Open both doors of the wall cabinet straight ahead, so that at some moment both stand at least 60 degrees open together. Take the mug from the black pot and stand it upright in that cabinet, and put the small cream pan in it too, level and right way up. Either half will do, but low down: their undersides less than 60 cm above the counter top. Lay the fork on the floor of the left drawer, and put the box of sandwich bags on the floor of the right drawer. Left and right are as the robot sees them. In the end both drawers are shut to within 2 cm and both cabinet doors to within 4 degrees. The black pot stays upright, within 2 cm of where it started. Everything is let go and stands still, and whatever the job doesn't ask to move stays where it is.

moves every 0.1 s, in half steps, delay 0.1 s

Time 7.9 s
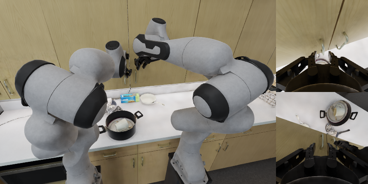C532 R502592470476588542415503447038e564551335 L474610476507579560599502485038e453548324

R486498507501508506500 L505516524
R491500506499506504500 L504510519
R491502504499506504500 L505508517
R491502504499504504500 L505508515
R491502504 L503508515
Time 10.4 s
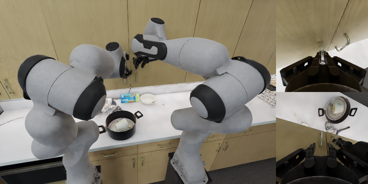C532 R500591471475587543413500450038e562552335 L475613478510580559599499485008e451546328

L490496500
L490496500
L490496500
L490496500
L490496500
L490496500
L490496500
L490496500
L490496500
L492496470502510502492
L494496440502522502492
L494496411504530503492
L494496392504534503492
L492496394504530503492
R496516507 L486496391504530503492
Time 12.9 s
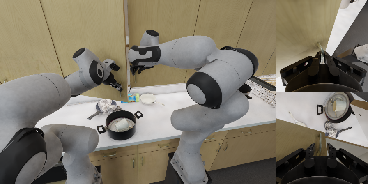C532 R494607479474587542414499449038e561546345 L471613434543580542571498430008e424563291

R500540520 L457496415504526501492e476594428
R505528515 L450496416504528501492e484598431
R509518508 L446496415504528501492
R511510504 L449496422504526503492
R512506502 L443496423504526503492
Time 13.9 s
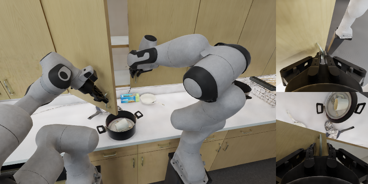C532 R493613483474587542414499450029e559544350 L455613405559578519532499405008e415588275

R507498495500500498479 L428496434501526506492
R505496495500500498492 L424496433500528508492
R505496495500500498492 L427496438500526508492e513508497
R505496495500500498492 L428496444500526508492e515498499
R505496495 L433496451500522510492
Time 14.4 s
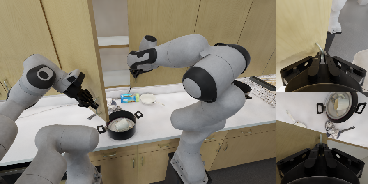C532 R493613483475587542413499450008e558545350 L444613392564577507512500401008e415593273

R505496495 L437496458500518510492
R505496495 L444496464498516510492
R505496497 L453496472498512510492e513476507
R504496499 L460496477498512510492e516472510
R504496501 L465496482498510510492
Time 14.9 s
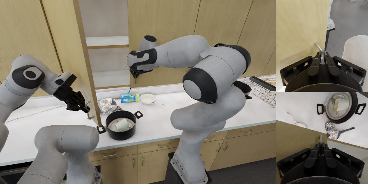C532 R494613482475587542414500450008e558545349 L436613386564577501500501400008e415594273

R504496503 L465496482496510509492
R503496505 L465496482496510509492
R503496505 L465496482496510509492
R503496505 L465496482496510509492e516466512
R503496505 L468496485496508509492e518466512
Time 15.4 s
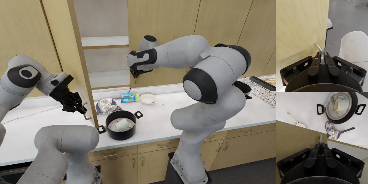C532 R494613482475587542414500450008e558545349 L433613383564577498495502400008e415593273

R503496505 L473496490496506509492
R503496505 L477496491498504510492
R503496505 L479496494498504510492
R503496505 L481496494498502510492
R503496505 L481496494498502510492
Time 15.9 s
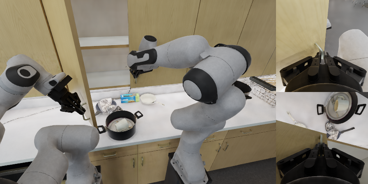C532 R494613482475587542414500450008e558545349 L431613382564577496492502400008e416591274

R503496505 L482496496496502509492
R503496505 L486496499496500509492
R503496505 L491496502498498508492
R503496505 L497496505
R503496505 L499496506
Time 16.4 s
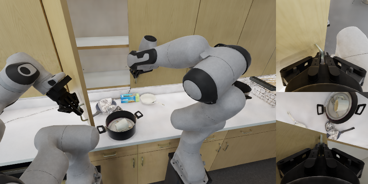C532 R494613482475587542414500450008e558545349 L429613381560580494490501401008e417589274

R503496505 L499496506
R503496505 L499496506
R503496505 L499496506
R503496505 L498496508
R503496505 L498496508
R503496505 L498496508
R503496505 L499496506
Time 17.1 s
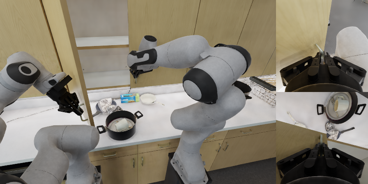C532 R494613482475587542414500450008e558545349 L429613381560580494490500400008e418589274

R511496476502490500492 L499496506
R521496447502480500492 L499496506
R519496447502480500492 L499496506
R530496427502474500492 L499496506
R536496416502470500492 L499496506
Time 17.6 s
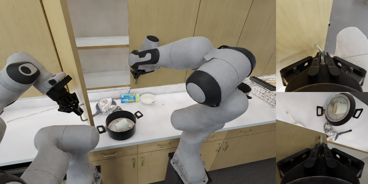C532 R495613477472587540417499444008e561546345 L429613381560580494491499400008e418589274

R538496416502468500492 L499496506
R543496411504466501492 L499496506
R548496410504466501492 L499496506
R548496418504468503492 L499496506
R552496419504466503492 L499496506
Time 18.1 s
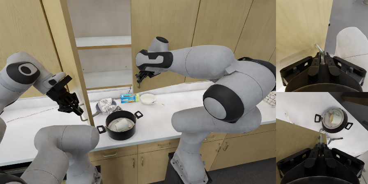C532 R501613462466588533429499429008e571552334 L429613381560580494491499400008e418589274

R555496422505464503492 L499496506
R552496429505466503492 L499496506
R558496430505466503492 L499496506
R562494431505466503492 L499496506
R558494437505470503492 L499496506
